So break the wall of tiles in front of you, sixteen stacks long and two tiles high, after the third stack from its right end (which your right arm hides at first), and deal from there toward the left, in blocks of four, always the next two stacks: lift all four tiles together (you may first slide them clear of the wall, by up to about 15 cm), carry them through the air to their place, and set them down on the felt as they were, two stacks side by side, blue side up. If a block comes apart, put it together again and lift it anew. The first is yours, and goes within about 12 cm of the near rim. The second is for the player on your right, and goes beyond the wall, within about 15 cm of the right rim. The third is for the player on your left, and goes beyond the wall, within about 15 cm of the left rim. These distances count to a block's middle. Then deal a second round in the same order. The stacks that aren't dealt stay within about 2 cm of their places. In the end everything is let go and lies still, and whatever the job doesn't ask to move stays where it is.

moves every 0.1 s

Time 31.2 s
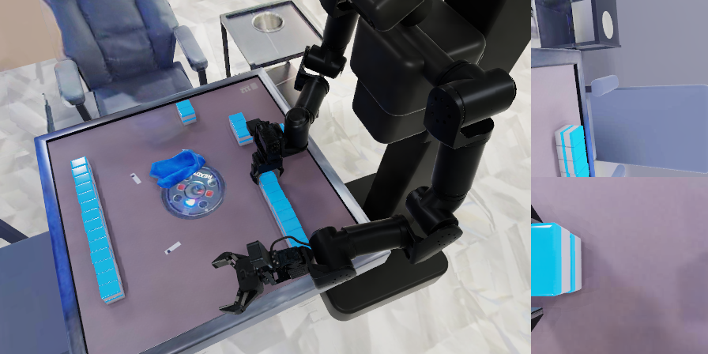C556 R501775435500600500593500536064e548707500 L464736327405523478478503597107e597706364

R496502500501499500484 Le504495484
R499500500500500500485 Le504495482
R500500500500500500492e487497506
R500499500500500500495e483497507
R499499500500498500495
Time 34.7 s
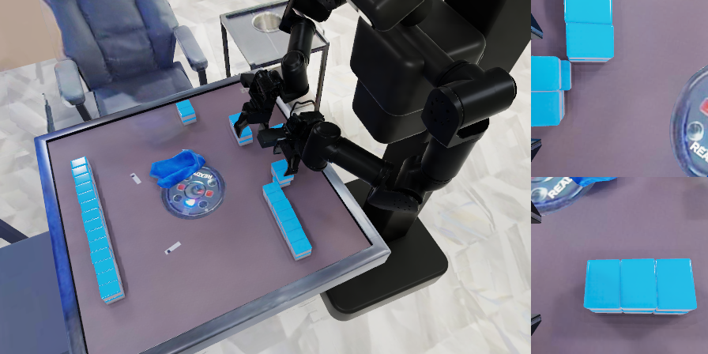C556 R485759469471595488588531535076e540683542 L512761438470595498466491594083e594709389

R503503504 L502504511501500497500
R503503504 L499500503
R501501503
hold
hold
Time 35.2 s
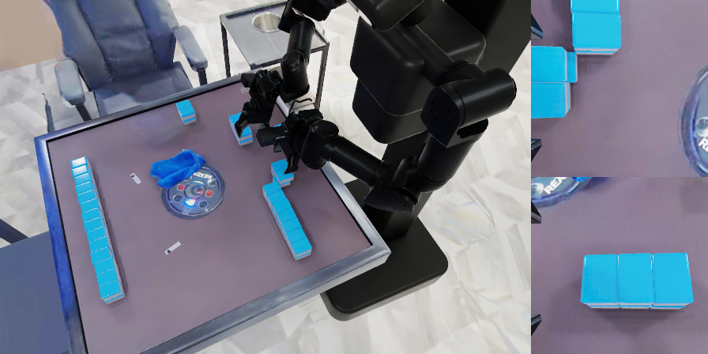C556 R485759470472595489589530535076e539683542 L513762441472596499466491593083e592709389

hold
hold
L501508499499500499516
L502517498497500498515
L503526498496500498510
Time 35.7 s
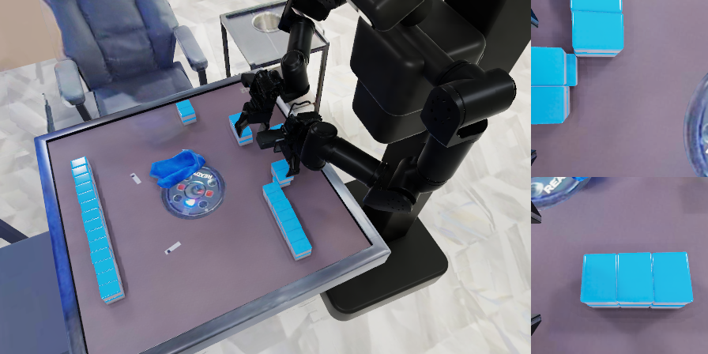C556 R486760470472595489589530535076e539683542 L513765440474596497465494593097e591708388

L502530499495500498500e489499495
L502528499496500498500e487499495
L500523499497500499500
L500517498
L500512500
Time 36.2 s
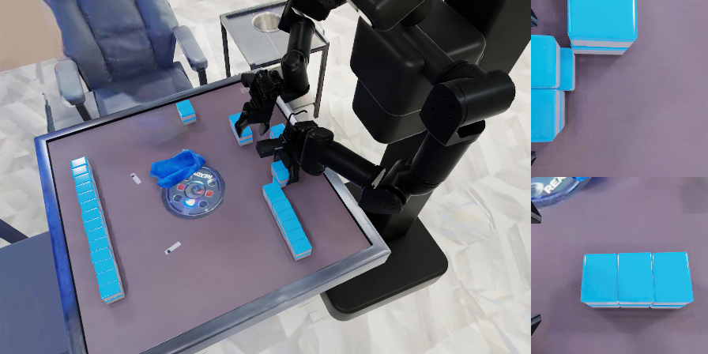C556 R486759470472595489589530535076e539683542 L514778440476597491464500593098e586708387

L500506501500500500488
L501502501500500500488
L500499501500500500487e493499490
L500497501500500500493e491499488
L499497497499501501492
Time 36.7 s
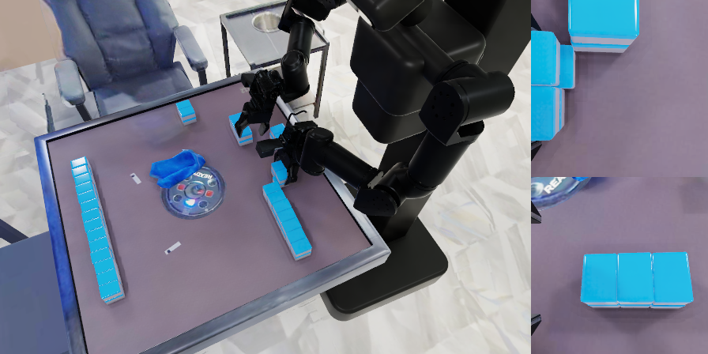C556 R486759470472595489589530535076e539683542 L514779440476597490464500593082e583707385

L500496499500501500495
L501496500500501500493
L500497500500500500495
L500498499500500500492e494499492
L500498500500500500495e493498491
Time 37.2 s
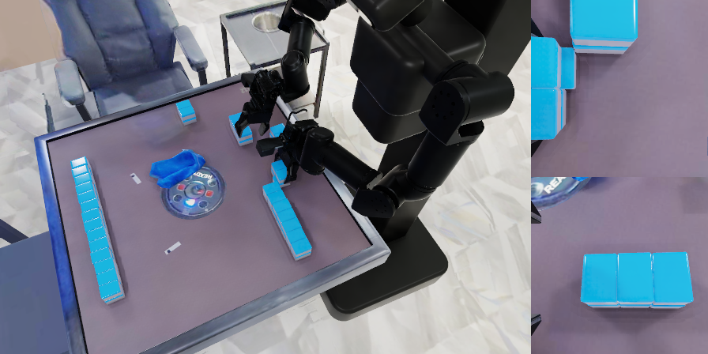C556 R486759470472595489589530535076e539683542 L514777440476597491464500593073e582707383

L499498499500501500484
L500499500500500500484
L499498500500500500485
L500497500
L500491500e494498492
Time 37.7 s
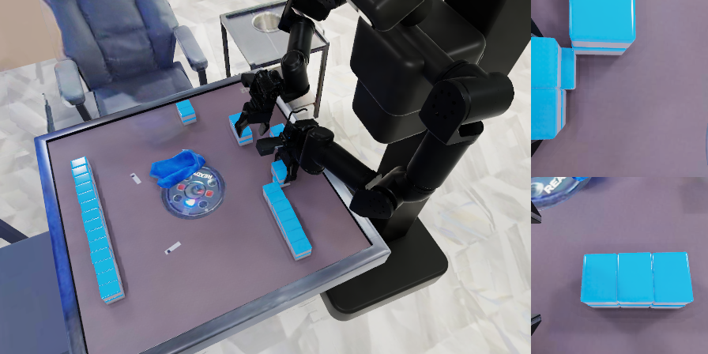C556 R486759470472595489589530535076e539683542 L514776440476597491464500593073e581707381

L499486500e493498490
L497475500502501502490
L498467501505501503490
L498465501506502503490
L499467500506502502490
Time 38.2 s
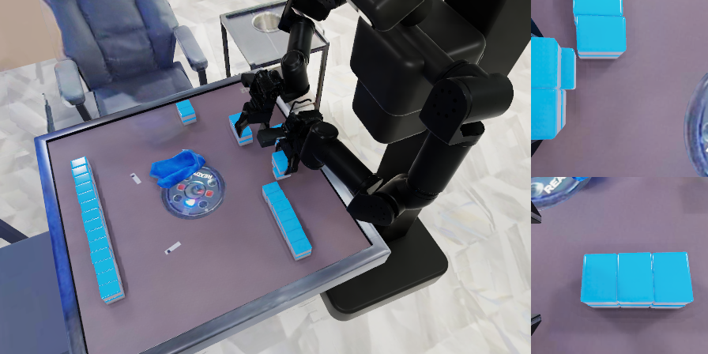C556 R486759470472595489589530535076e539683542 L514762440474596497466494594073e581706375

L498481500504501502490
L497494499e496498493
Le495498495
hold
L500498501
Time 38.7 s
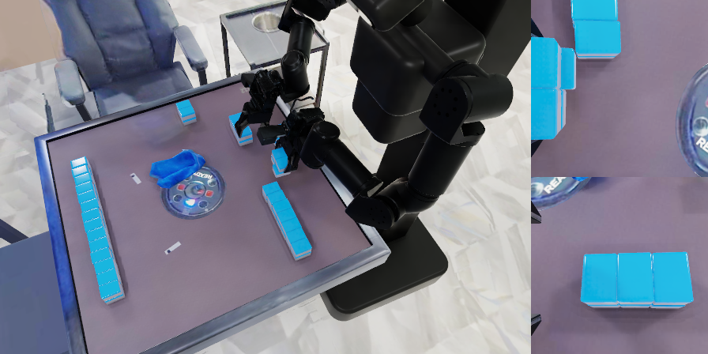C556 R486759470472595489589530535076e539683542 L514759440472596499467492594073e580706373

hold
hold
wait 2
L496500491499499499490
L493500481
L484500462498498500490
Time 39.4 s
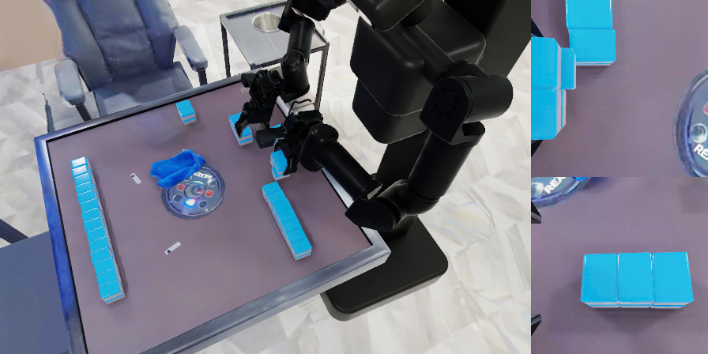C556 R486759470472595489589530535076e539683542 L512759435474597499466492594073e579705369

L479499450
L474498439498497501490e489485459
L472498434497497501490e488481457
L470498430496498501490
L471498431497497500490
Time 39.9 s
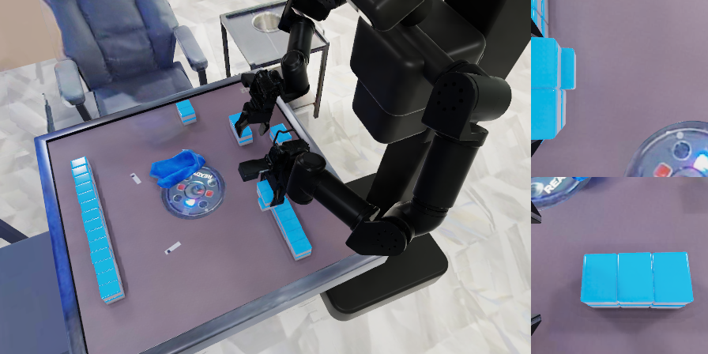C556 R486759470472595489589530535076e539683542 L501760405475597496464495593073e575698351

L471498430497496500490
L471498431497497500490
R504501490 L472497431497497500490
R508502480 L472497430497497500490
R516503463500500499500 L473500433497497500490
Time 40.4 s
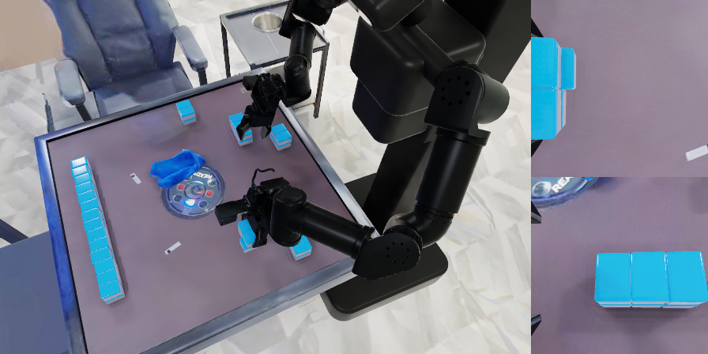C556 R488760465472596491589530535076e539687537 L488760372476597492460498592073e571688339

R521503451500499498500 L474503436497497500490
R524503440 L480515450
R523503439 L485525462
R525504437499499499500 L494531482
R525504438 L498530494
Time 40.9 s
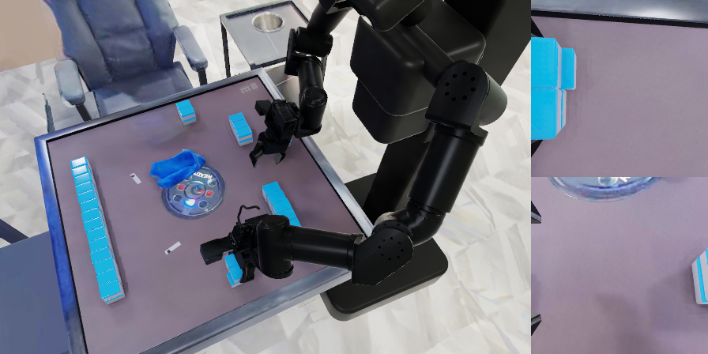C556 R499762437474596491589528536076e540701515 L480771353476596490459499591073e564684338

R522502444499499498500 L500523500
R520502451 L501516500
R513501464e509508465 L500509499
R511501474 L501505499
R506501487 L500502499
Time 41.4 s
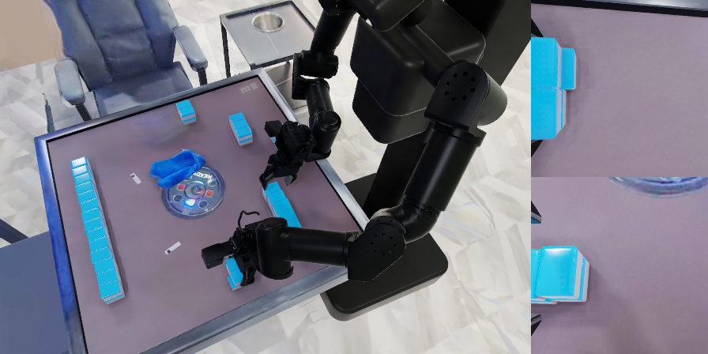C556 R507763419475596490589527536076e542707497 L480777353476597489459500591073e562685341

R503500496
hold
hold
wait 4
L500501499500500500520
L500500499500500500520
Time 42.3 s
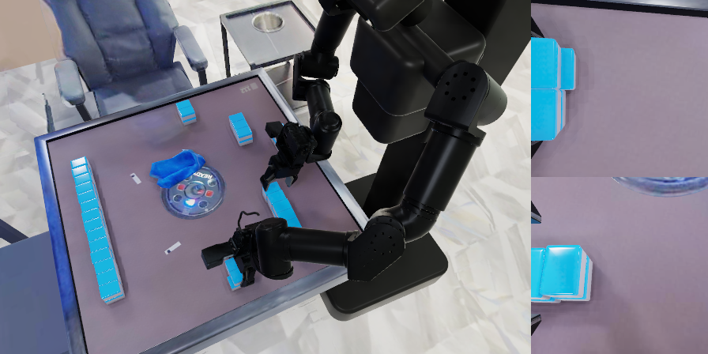C556 R507763418476596490589526536076e543707496 L480777353476596489458500591076e562685341

L501497500500500500516
L500495500
L500485500
L500475500
L499471499501495501500
